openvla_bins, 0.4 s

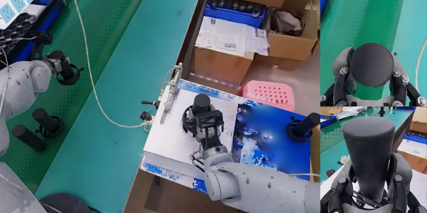R 127 6 731, -22 -84 49, 98 -18 11, 53. L -396 -189 884, 2 -44 90, 100 2 -1, 52. Camera 911, 0 -50 -87

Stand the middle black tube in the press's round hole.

128 128 128 128 128 128 23 116 117 171 127 116 107 24
